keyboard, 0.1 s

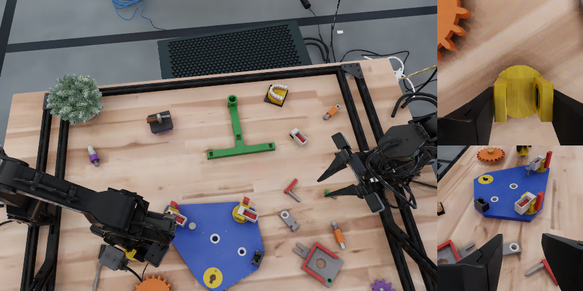R 228 715 222, -80 54 -28, -33 0 95, 33. L -223 846 106, -12 97 -21, -90 -2 44, 39. Camera 884, -1 91 41, 100 2 0

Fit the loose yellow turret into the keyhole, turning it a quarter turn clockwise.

R> x1 L> f2 x11
